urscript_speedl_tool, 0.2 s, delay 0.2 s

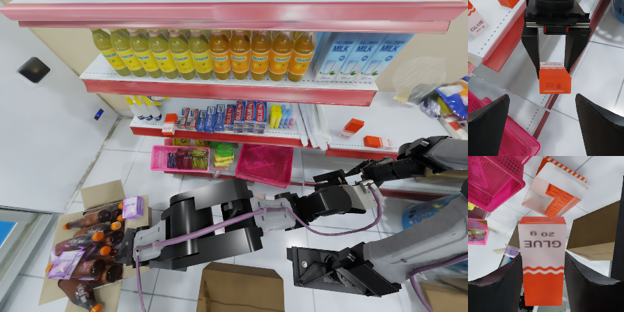R 392 577 177, -44 89 11, 38 30 -88, 41. L 321 505 142, 87 24 43, 37 26 -89, 71. Camera 976, -4 89 46, 100 4 0

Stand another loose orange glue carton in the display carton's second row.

speedl(in_tool([-0.001, -0.001, 0.001, 0.01, -0.02, 0.00]), a=5) # right
rq_move(152) # right
speedl(in_tool([-0.002, 0.001, 0.002, 0.00, 0.00, 0.00]), a=5) # left
rq_move(44) # left
